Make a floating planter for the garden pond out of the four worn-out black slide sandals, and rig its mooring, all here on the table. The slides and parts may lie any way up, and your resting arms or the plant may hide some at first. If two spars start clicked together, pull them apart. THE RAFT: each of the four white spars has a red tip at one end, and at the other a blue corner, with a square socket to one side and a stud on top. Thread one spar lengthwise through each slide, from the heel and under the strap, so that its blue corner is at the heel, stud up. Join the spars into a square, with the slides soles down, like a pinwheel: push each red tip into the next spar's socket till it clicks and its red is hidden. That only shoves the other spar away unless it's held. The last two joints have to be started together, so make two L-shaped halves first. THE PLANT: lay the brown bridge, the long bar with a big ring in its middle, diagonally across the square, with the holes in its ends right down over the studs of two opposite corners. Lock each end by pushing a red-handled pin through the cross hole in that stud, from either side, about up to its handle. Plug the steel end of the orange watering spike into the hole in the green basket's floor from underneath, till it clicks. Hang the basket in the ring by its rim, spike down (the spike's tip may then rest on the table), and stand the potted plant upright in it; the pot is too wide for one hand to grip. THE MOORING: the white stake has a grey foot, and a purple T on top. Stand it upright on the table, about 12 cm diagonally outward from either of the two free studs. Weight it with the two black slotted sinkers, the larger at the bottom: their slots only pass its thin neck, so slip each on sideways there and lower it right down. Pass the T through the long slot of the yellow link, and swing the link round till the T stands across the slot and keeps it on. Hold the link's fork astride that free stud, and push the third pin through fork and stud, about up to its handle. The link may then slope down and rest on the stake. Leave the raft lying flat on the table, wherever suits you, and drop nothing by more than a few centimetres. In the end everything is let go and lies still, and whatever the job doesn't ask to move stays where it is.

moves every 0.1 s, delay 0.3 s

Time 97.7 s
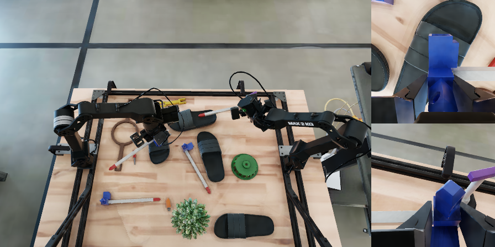C565 R574740389494562578597486519022 L470732354500600505431503428022

L488499563502473499490
L488499564502472498490
L488499564503472498490
L488498563503473497490
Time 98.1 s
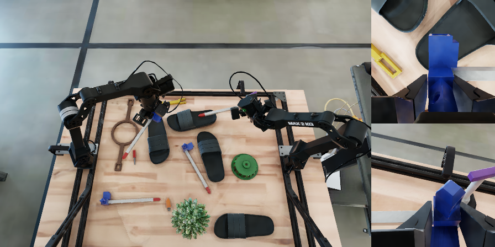C565 R574740389494562578597486519022 L466732376499600507459506409022

L489499561502473497490
L491499552502477498490
L492500544502481498490
L495509529501487499490
